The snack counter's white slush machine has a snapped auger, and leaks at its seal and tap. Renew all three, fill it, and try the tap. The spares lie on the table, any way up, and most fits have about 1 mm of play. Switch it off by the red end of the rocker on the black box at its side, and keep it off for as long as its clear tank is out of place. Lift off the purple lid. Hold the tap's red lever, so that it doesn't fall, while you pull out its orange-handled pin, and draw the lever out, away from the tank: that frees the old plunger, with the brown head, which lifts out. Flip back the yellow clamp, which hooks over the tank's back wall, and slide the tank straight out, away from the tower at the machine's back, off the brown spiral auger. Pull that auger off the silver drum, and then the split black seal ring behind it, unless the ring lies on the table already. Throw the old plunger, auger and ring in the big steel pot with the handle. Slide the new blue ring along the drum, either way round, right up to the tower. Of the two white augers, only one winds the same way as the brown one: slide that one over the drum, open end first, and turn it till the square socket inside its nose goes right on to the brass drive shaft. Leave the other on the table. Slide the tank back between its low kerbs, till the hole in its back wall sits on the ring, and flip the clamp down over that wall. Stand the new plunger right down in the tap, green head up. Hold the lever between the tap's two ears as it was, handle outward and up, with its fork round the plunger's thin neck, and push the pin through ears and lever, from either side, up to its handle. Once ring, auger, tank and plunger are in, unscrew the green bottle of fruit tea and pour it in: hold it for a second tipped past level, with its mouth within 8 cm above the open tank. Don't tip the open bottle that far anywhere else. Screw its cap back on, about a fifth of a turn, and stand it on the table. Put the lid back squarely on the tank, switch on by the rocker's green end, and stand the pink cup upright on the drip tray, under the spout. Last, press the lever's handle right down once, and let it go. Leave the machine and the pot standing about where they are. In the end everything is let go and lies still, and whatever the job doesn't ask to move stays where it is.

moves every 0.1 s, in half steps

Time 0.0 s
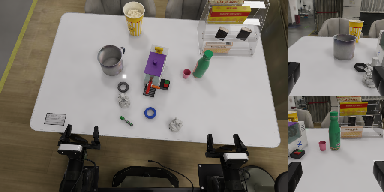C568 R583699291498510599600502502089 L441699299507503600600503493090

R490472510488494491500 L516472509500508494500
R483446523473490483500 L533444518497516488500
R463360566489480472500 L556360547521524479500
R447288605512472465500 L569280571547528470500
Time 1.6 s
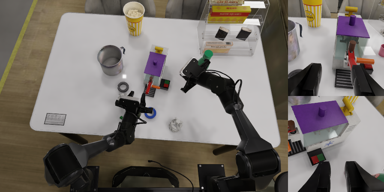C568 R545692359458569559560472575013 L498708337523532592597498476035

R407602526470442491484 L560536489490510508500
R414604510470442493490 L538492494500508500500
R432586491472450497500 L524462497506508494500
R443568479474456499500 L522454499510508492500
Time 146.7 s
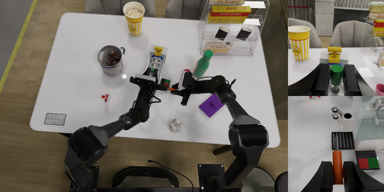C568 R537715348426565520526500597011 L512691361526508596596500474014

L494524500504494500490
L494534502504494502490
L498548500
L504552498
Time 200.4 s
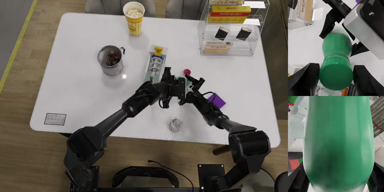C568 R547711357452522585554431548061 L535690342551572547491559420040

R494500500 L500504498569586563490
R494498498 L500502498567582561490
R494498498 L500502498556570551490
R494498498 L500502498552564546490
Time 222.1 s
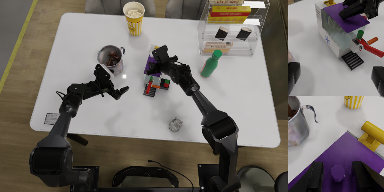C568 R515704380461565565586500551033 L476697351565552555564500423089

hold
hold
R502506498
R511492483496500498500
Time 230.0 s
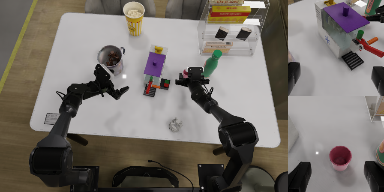C568 R561725373498558581600503501065 L476697351565552555564500423089

R514504503508510498500
R510502506506502492500
R510500508505500488500
R510500508507498486500
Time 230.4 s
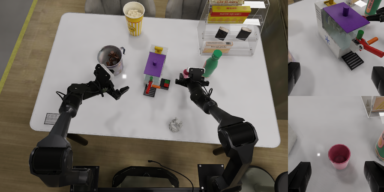C568 R561725373499558581600506496065 L476697351565552555564500423089

R510500508507498486500
R506500506505496488500
R504504504502498492500
R502508500
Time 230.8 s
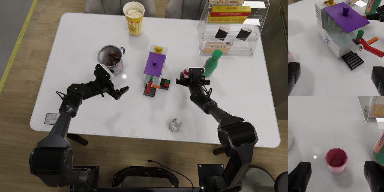C568 R562724374501556583600502498065 L476697351565552555564500423089

R500508500
R500504500
hold
hold
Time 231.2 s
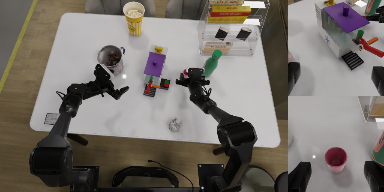C568 R562725374501556583600501498065 L476697351565552555564500423089

hold
R505512518504502500500
R508524538506504500500
R506532550506504500500
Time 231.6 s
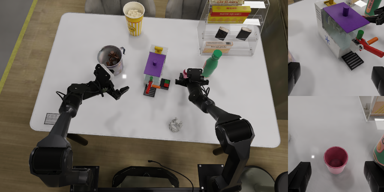C568 R562729376502556583600500498065 L476697351565552555564500423089

R502530552506502502500
R502528540504500502500
R503528530500500502500
R505512520
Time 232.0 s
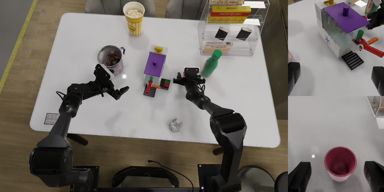C568 R561737381501557582600500498065 L476697351565552555564500423089

R507498514
R506488510
R506486510
R506486510
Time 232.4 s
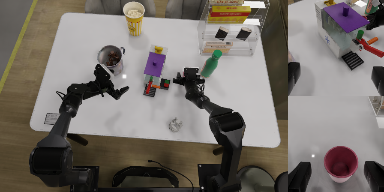C568 R561737381502557582600500498065 L476697351565552555564500423089

R506486508
R506488506
R504492504
R500492502
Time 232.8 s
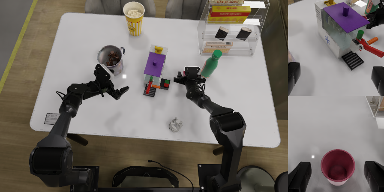C568 R562737382502556583600500498065 L476697351565552555564500423089

R500492502
R498494500
R500494500
R500494502
R500496500
hold
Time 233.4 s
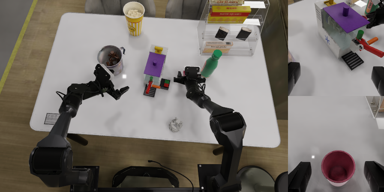C568 R562736382502556583600500498065 L476697351565552555564500423089

hold
hold
hold
hold
R500500500500500500462
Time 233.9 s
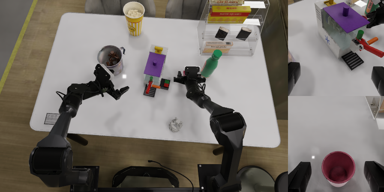C568 R562736382502556583600500498059 L476697351565552555564500423089

R500500500500500500462
R500500500500500500475
R500502500500500500487
R500500500500500500487
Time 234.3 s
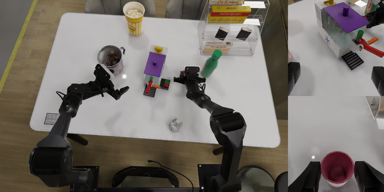C568 R562736382501556583600500498040 L476697351565552555564500423089

R500500500500500500487
R496478492498498502490
R489456484496496502490
R490438450494494500490
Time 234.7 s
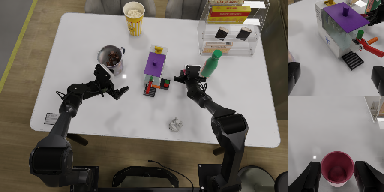C568 R561731381500556583600501499040 L476697351565552555564500423089

R490432418494492500490
R479442389494488500490
R464452378492484500490
R442470383494482498490
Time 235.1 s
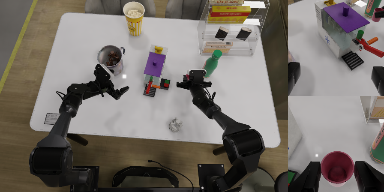C568 R560718365497556583600501503040 L476697351565552555564500423089

R431482391496482496490
R428502411496484496490
R433514427496486496490
R435524441494486496490
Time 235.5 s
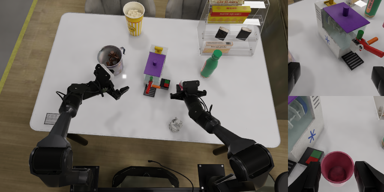C568 R550713352491555583599501511040 L476697351565552555564500423089

R435528445494486496490
R421534444494482496490
R409540438494480494490
R396560453496480496490
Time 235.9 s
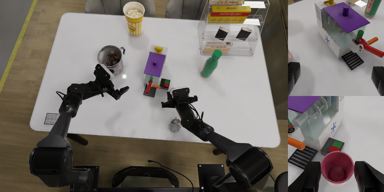C568 R537714343483555582598499521040 L476697351565552555564500423089

R388576469498480496490
R402594501498486498490
R415594526498488498490
R433576533498490500490
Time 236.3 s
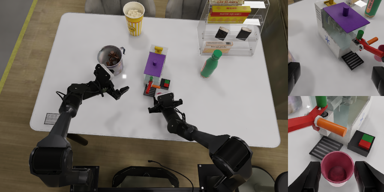C568 R522725343476555580596500529040 L476697351565552555564500423089

R447560530498492500490
R467540518
R480528507
R490522500
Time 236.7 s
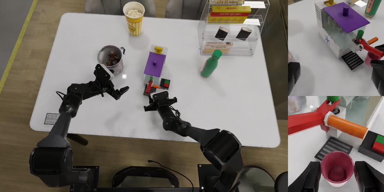C568 R517729346474555579595502531040 L476697351565552555564500423089

R494520498
R494520498
R494520498
R496514500
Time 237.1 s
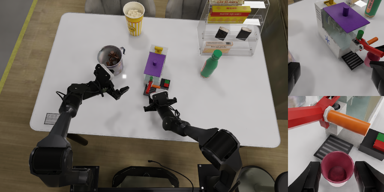C568 R517731346474556579595501531040 L476697351565552555564500423089

R498508500
hold
hold
hold
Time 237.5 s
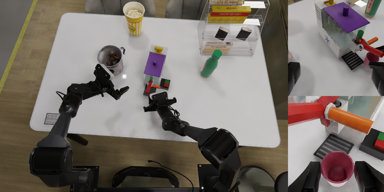C568 R517732346474556579595500531040 L476697351565552555564500423089

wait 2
R496502506498500502490
R495506514496500502490
R493508520
R491508520
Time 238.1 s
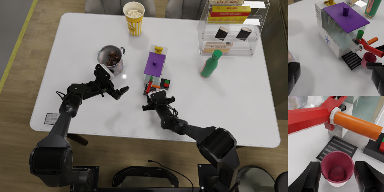C568 R515732348473556579595501532040 L476697351565552555564500423089

R499508524498502498490
R503506528
R507506522
R509504512
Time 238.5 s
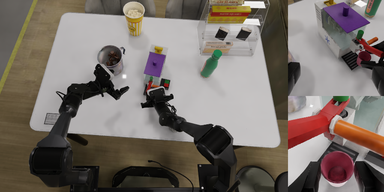C568 R514733351474556579595501531040 L476697351565552555564500423089

R503504512
R497506516494500500490
R495504522
R497502524
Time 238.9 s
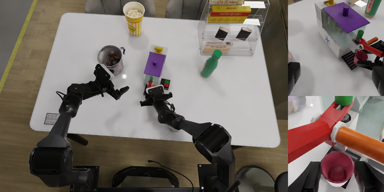C568 R513734354474556578595501531040 L476697351565552555564500423089

R499500520
R503498520
R503498518498500500490
R505498518500502500490
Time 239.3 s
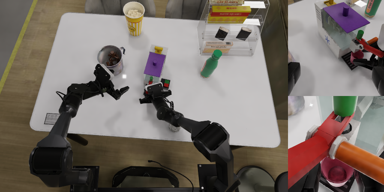C568 R512734357474556578595501531040 L476697351565552555564500423089

R505498518
R505498512
R506496508
R508496504
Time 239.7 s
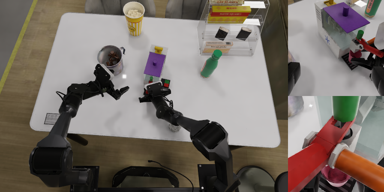C568 R512734358474556579595500531040 L476697351565552555564500423089

R508496504
R508496504
R508496504
R506496502
hold
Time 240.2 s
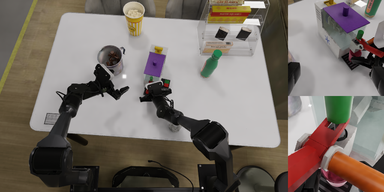C568 R512734359475556579595500530040 L476697351565552555564500423089

hold
hold
hold
hold
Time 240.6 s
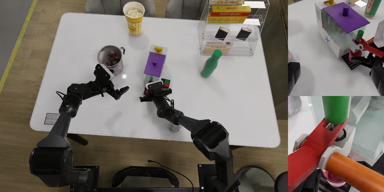C568 R513734359475557578595501530040 L476697351565552555564500423089

hold
R498498498500500500514
R498498500502500500508
hold
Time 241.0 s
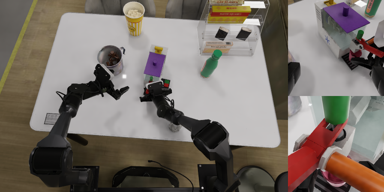C568 R513734359475557578595501530049 L476697351565552555564500423089

hold
hold
hold
hold
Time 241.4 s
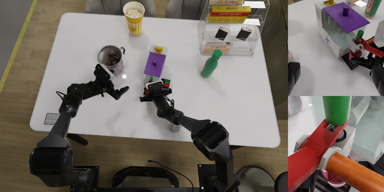C568 R513734359475557578595500530048 L476697351565552555564500423089

R505500486504500500500
R511502471506502500500
R518500453506502500500 L525484515492494506500
R519494439 L549470530483490513500
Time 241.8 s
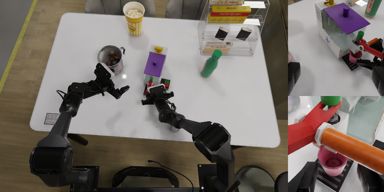C568 R516734354476555580596499529048 L478696352564554554564499424089

R548466454514498501500 L581438554483470513500
R577442474526496501500 L587426562489458513500
R562450493522498501500 L563434557500458508500
R572440489526490507500 L556468533498454510460
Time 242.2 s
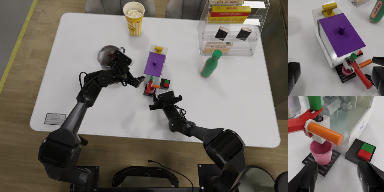C568 R524726348473547584595497532048 L493688357553566554575495434083

R546460490518492505500 L533486520502464508460
R563446477525486511500 L550500508500458510473
R541462486518490507500 L539490512508470508492
R547450482517474515513 L541520488502462508460
